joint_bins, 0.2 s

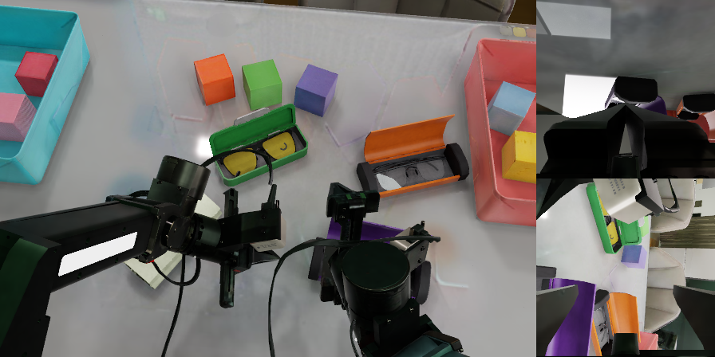R joints 31 105 40 38 14 100, 417 -59 156, 87 24 -44, 45 4 89, 97. L joints -13 128 72 -13 45 62, 391 21 62, 6 -77 -64, 100 8 0, 0. Camera 137 2 762, 48 4 -87, 8 -100 0

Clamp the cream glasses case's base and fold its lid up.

131 133 133 129 116 122 254 136 115 106 148 126 116 36
